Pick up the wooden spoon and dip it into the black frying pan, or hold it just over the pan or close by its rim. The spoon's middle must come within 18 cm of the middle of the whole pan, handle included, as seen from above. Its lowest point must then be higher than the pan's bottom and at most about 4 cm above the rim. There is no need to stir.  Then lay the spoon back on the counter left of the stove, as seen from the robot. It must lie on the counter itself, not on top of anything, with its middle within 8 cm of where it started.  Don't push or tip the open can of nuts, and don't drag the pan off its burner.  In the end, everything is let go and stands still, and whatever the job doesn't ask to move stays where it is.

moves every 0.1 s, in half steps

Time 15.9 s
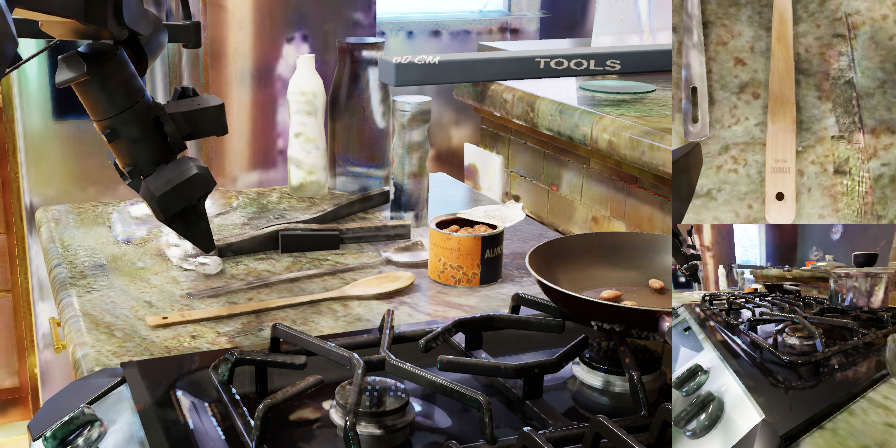C517 R465576491540589522541504409084

hold
hold
hold
hold
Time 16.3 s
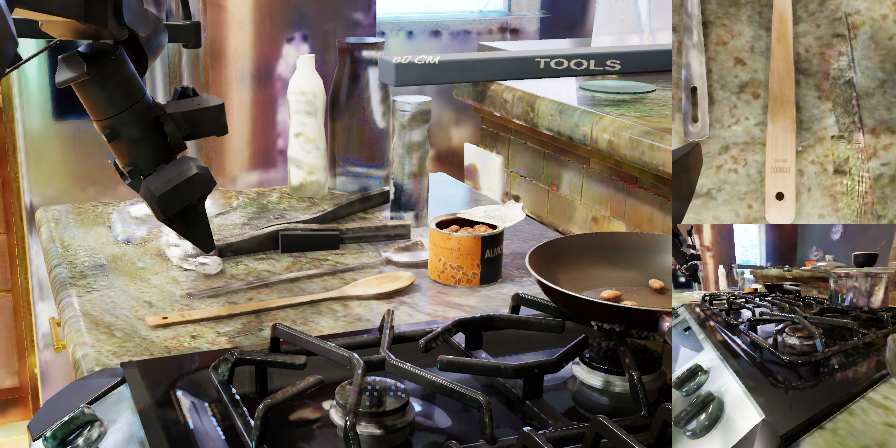C517 R465576491540589521541503409084

hold
hold
hold
hold
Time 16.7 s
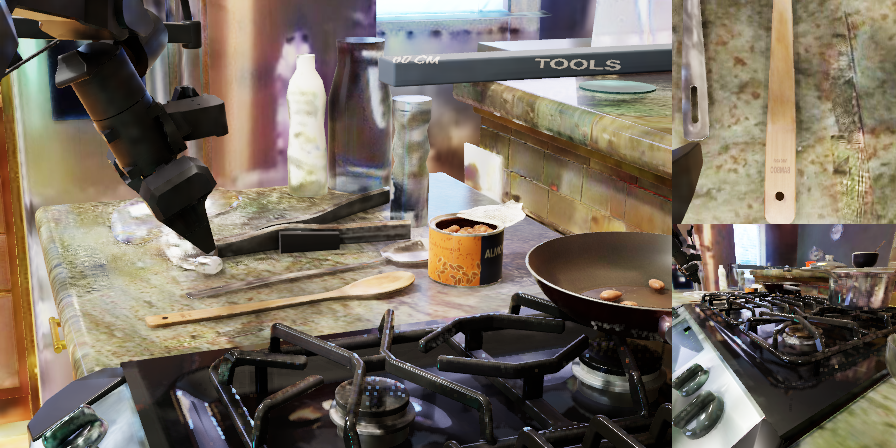C517 R465576491540589521541503409084

done
